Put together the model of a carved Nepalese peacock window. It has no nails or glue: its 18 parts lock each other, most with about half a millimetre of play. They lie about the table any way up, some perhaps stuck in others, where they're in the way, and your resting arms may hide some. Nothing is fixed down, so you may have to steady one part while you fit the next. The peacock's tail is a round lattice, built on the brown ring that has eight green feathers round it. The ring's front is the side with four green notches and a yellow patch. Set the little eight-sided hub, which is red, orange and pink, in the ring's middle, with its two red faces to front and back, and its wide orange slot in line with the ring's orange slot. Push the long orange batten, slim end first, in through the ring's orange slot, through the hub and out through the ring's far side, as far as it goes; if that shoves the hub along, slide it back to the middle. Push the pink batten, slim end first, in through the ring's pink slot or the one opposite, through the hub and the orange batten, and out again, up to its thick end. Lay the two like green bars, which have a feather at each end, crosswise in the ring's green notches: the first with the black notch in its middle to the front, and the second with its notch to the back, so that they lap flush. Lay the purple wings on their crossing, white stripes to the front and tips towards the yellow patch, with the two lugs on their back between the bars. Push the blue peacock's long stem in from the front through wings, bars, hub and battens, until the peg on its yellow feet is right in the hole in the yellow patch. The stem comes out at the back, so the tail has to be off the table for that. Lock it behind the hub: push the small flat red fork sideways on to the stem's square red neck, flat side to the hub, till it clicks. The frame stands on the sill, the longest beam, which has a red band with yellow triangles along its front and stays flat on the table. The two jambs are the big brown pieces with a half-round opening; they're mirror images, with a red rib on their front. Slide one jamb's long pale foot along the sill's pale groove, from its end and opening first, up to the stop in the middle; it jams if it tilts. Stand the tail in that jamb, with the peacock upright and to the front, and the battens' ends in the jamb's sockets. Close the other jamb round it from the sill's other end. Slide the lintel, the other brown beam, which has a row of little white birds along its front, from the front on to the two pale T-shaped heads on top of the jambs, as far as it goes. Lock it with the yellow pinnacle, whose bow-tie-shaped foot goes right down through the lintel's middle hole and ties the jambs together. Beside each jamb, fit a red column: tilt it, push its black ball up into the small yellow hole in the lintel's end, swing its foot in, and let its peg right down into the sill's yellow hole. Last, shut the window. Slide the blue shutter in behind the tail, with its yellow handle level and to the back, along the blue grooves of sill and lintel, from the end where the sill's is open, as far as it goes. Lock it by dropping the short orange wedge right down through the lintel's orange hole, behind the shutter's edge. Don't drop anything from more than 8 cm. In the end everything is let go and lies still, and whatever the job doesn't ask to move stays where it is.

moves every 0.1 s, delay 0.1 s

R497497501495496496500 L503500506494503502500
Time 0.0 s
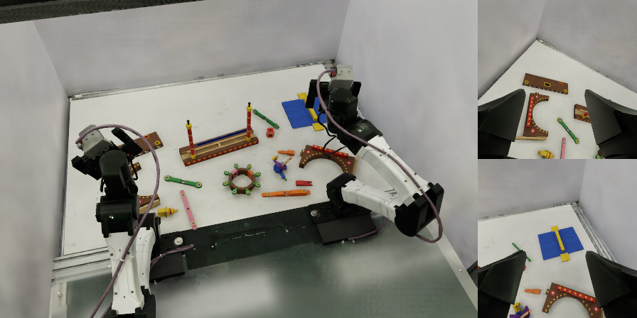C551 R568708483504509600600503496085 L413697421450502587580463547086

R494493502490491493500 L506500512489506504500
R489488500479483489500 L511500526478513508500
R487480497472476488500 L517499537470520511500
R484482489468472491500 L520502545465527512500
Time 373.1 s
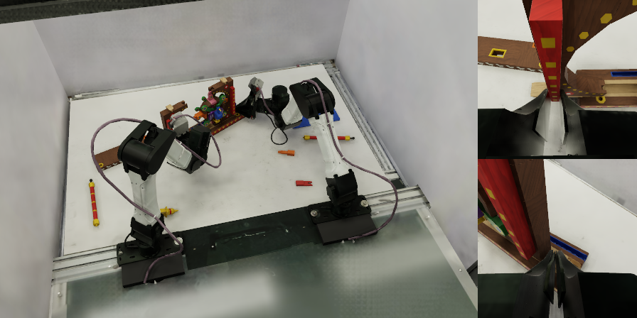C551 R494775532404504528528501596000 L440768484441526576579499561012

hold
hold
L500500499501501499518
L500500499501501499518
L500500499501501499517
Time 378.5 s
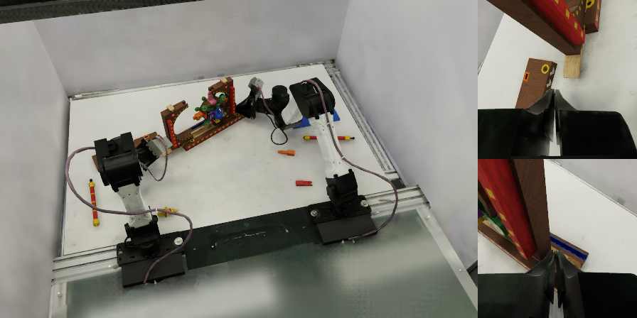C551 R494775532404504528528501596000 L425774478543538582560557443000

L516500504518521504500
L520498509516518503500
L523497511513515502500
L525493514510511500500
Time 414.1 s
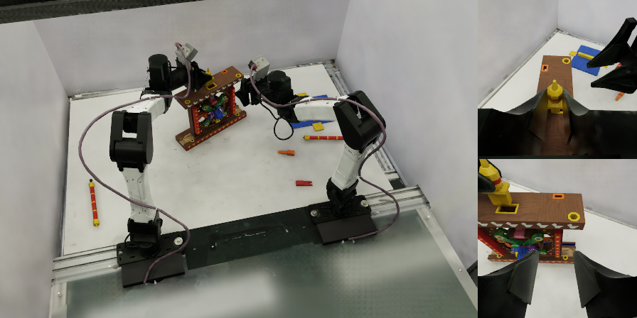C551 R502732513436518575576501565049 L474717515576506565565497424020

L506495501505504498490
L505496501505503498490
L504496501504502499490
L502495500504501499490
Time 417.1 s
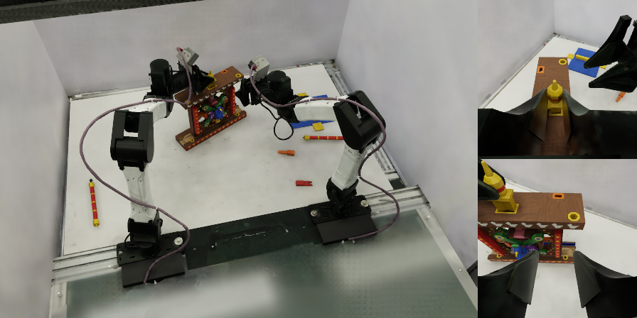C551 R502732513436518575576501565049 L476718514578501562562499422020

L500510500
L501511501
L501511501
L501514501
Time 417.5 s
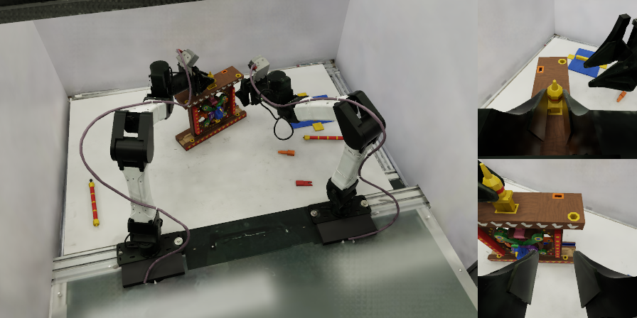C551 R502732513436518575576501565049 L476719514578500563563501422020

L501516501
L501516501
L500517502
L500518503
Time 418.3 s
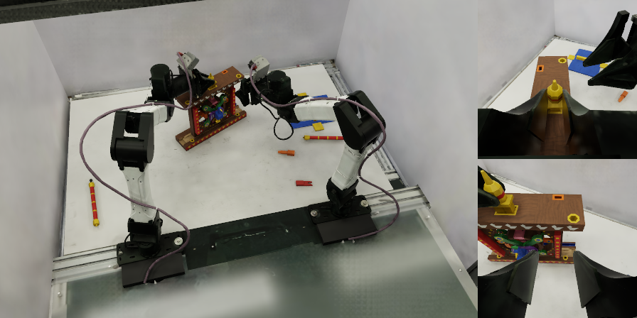C551 R502732513436518575576501565049 L477720513578498563563502422020

L499518504497500501490
L500517504497500501490
L500514503
L499507502
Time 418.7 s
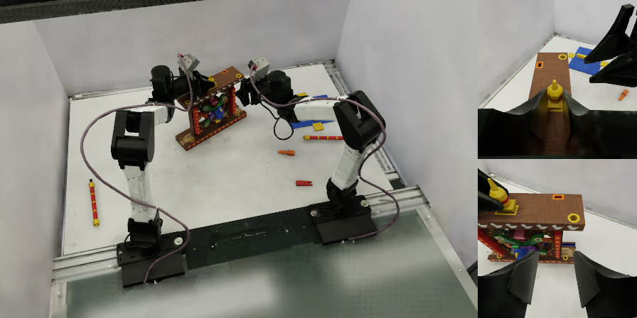C551 R502732513436518575576501565049 L477722514578499563563501422020

L500507501
L500507501
L500507501
L499507501
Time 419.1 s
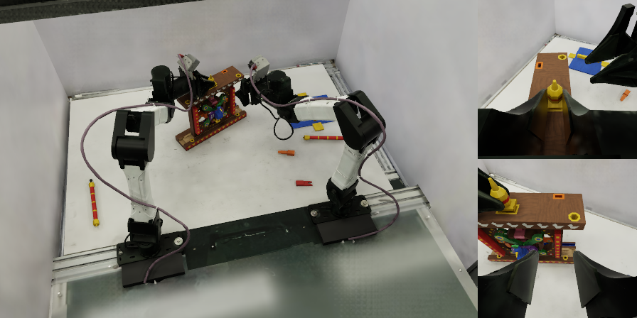C551 R502732513436518575576501565049 L477722514578499563563502422020

L499507501497500500490
L500507500497500500490
L500506500497500500490
L500507500497500500490
L500506500497500500490
L500506500497500500490
L500506500
L500506500
L500503501497500500490
L500500501497500500490
L500498501497500500490
L500495501497499500490
L499495502
L498495502
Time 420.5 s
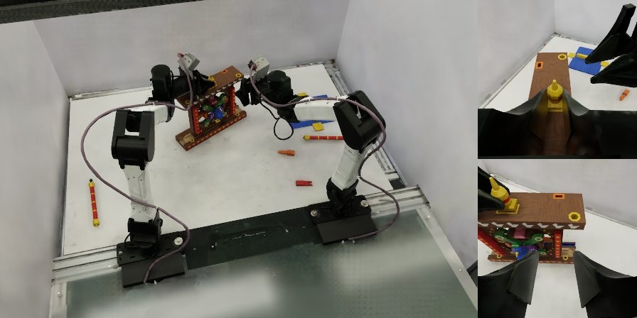C551 R502732513436518575576501565049 L477722514578500562562501422020

L496495503
L496495504
L497495504
L496495505
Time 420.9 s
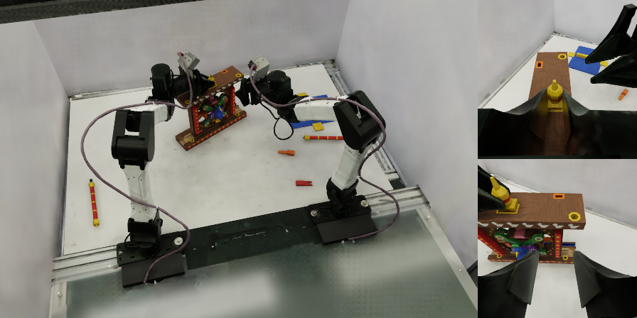C551 R502732513436518575576501565049 L477722515578501562562500422020

L497495504
L497495504
L497495504
L497495504
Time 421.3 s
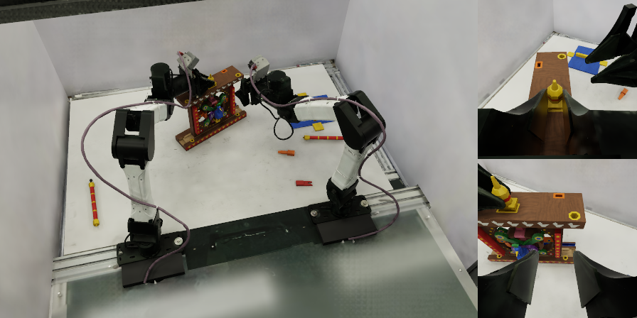C551 R502732513436518575576501565049 L476722515579501561561500421020

L497495504
L497495504
L497495504
L497495504
L497495504
L498495504
L497495504
L497495504
L497495504
L497495504
L496494505
L495494506
L495494507
L495494507
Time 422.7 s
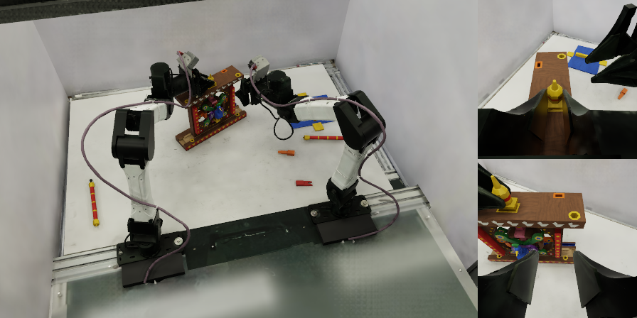C551 R502732513436518575576501565049 L476722515579501561561500421019

L495494506
L496494506
L496494506
L496494506
L496494506
L496494506
L496494506501497500490
L496494506501497500490
L496494506501497500490
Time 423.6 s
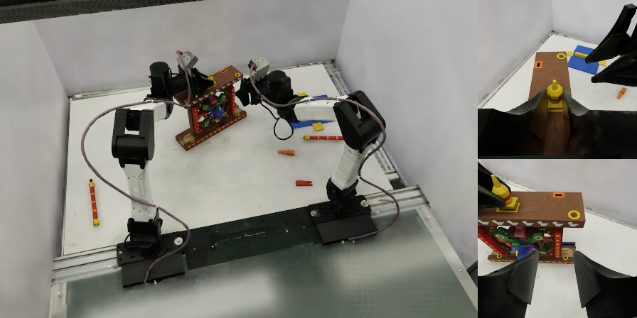C551 R502732513436518575576501565049 L476722515580501561561499420020

L496494506502497500490
L496494506502497500490
L496494506502497500490
R497507505499501498500 L497494504501498500490
R493515510497501497500 L499495502
R489522515495502496500 L500496500500499500490
R488526515495502495500 L501496499
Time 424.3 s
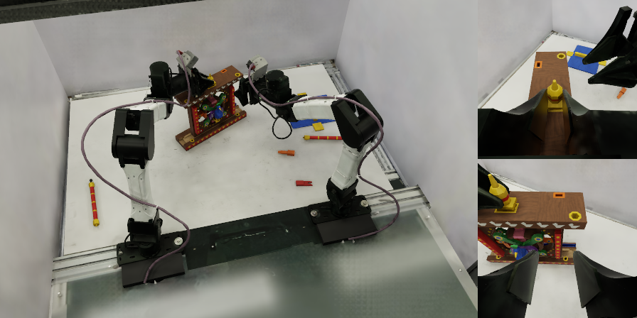C551 R501734514436519574576501565049 L476722515580502561561499420020

R493520511496502496500 L501497499500500500490
R496517509496503497500 L500497500
R498514509497503497500 L499497500
R498513510497503497500 L499497500
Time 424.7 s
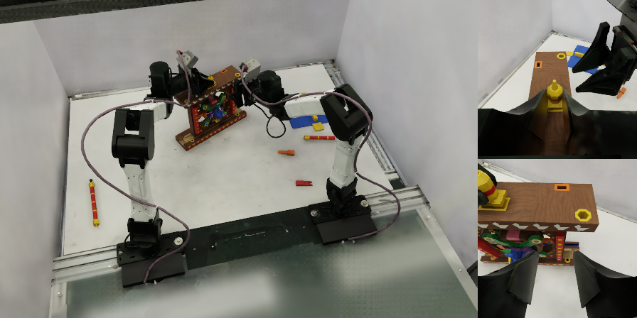C551 R497740518436524573576501565049 L476722515580502560560499420020

R499515509497503497500 L499497500
R501513506497503497500 L500497500
R502511505497503498488 L500497500
R501509505498503498488 L500497500
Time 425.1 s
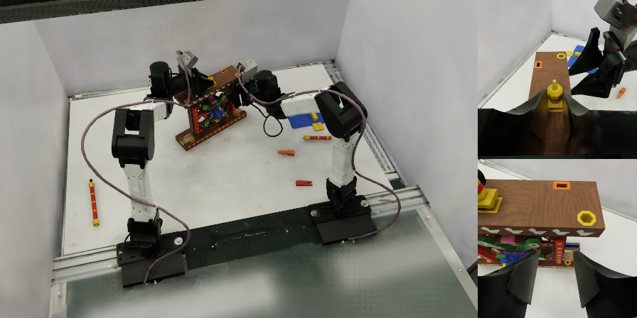C551 R495743520437526573576501565047 L476722515580502560560499420020

R501510506498503498491 L499497500
R500511507498503498500 L499497500
R501510506499503499500 L500497500
R502507504499503499500 L500497499
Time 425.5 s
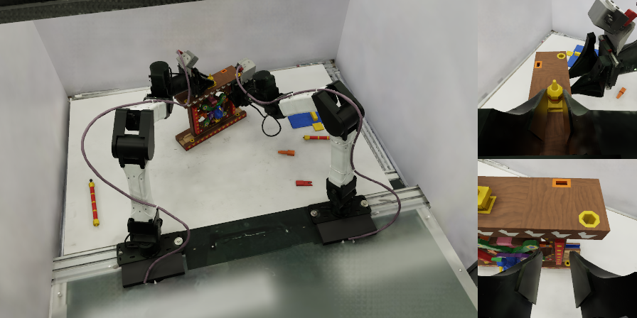C551 R494745521437527573576501565038 L476722515580502560560499420020

R503503503 L500497499
R503500503 L499497500
R503499502 L500497500
R503500502 L500497500
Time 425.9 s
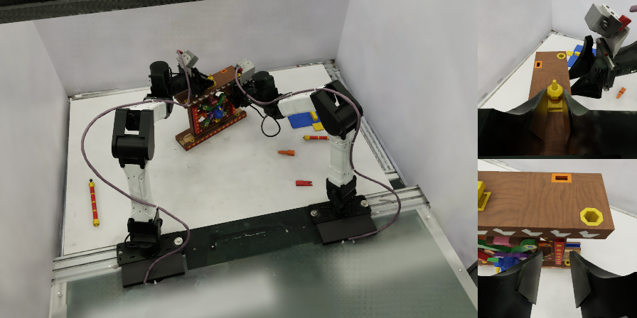C551 R494746522438528573576501565038 L476722515580502560560498420020

R503500502 L500497500
R502500501 L499497500
L499497500
L500497500
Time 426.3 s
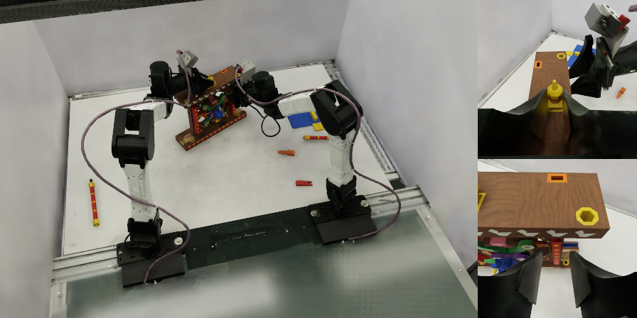C551 R495746522439528574577500563038 L476722515580502560560498420020

L500497499
L500497500
L499497500
L500497500
R498503502 L500498500
R497505504 L500497500
R495507506 L499498500
R495508506 L499498500
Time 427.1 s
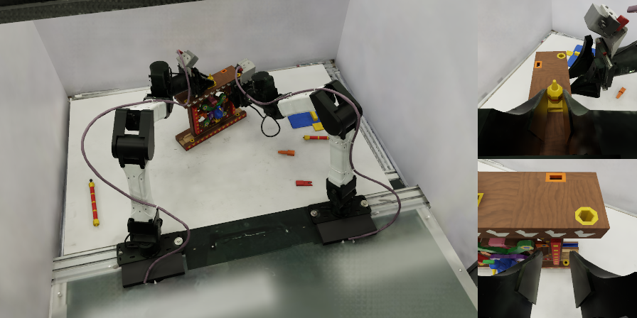C551 R494747523440528574578501563038 L476722515580502560560498420020

R495506507501500501490 L500498500
R495504507501500501490 L500498500
R494503507501500501492 L500498500
R495501506 L500498500
